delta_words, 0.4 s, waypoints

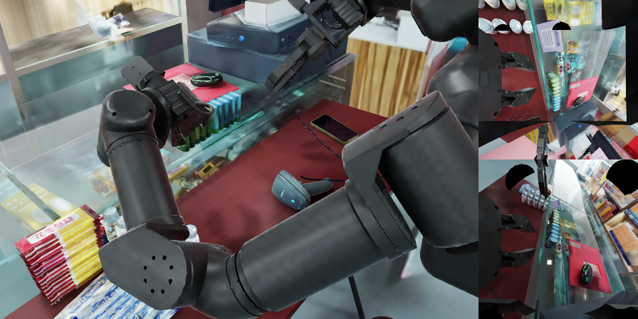R 86 497 1051, -67 73 -14, 34 48 81, 49. L -108 494 822, 5 74 67, 73 -48 48, 49. Camera 694, 0 57 82, 100 0 0

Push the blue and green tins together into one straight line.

R right 7 up 3 away 4 tipaway 1 open 59 L left 1 up 1 near 5 ccw 1 tipleft 1 open 59
